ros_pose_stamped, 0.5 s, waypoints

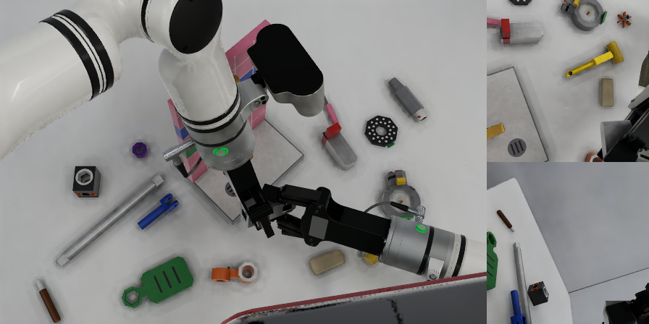R 294 -12 159, 47 88 -9, 31 -7 95, 33. L 288 11 164, -23 -18 -96, -92 -28 28, 24. Camera 100 55 831, 35 -6 -93, -16 -99 0
right_pose: {position: {x: 0.2939, y: -0.0118, z: 0.1593}, orientation: {x: 0.289, y: 0.680, z: 0.670, w: 0.063}}
right_gripper: {position: 0.0332}
left_pose: {position: {x: 0.2885, y: 0.0105, z: 0.1641}, orientation: {x: 0.799, y: -0.583, z: -0.042, w: 0.143}}
left_gripper: {position: 0.0239}

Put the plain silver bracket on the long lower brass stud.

right_pose: {position: {x: 0.2938, y: -0.0121, z: 0.1592}, orientation: {x: 0.289, y: 0.679, z: 0.671, w: 0.063}}
right_gripper: {position: 0.0000}
left_pose: {position: {x: 0.2885, y: 0.0106, z: 0.1641}, orientation: {x: 0.799, y: -0.583, z: -0.042, w: 0.143}}
left_gripper: {position: 0.0000}
